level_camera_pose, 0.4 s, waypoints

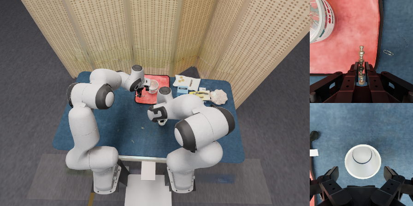R 73 1119 547, -1 100 -1, -2 -1 -100, 85. L -97 1158 756, 0 100 1, -5 1 -100, 12. Camera 1231, 2 86 51, 100 -2 0
R518780387499600499498499400085 L476790439500600501495501400012

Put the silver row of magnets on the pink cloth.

R518780387500600499498499400085 L478799443501600499496499400000
